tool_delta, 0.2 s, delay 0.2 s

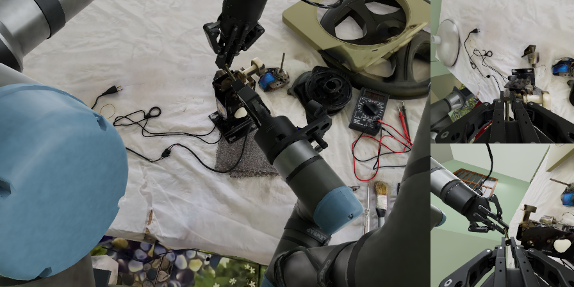R 12 530 380, -48 7 88, 26 96 7, 14. L -18 525 448, -32 92 -22, 83 39 40, 15. Camera 742, -6 90 43, 100 7 0

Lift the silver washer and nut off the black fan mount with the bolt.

R501499500503500573486 L500500500500500500485
